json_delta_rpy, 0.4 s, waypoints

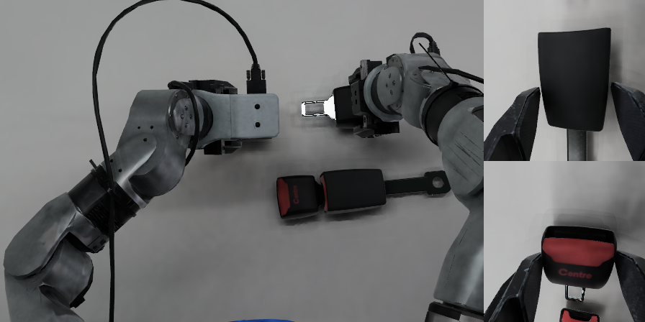R 335 -158 31, 15 18 -97, -99 3 -15, 52. L 332 -3 41, 19 -42 -89, -97 7 -24, 51. Camera 88 10 964, 20 -2 -98, -10 -100 0

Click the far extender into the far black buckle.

{"right": {"position": {"x": -5.9, "y": 2.7, "z": -2.4}, "rotation": {"roll": -0.1, "pitch": 0.0, "yaw": 0.5}, "grip": 0.42}, "left": {"position": {"x": -5.7, "y": -8.1, "z": -5.8}, "rotation": {"roll": 1.0, "pitch": -0.3, "yaw": 1.1}, "grip": 0.41}}
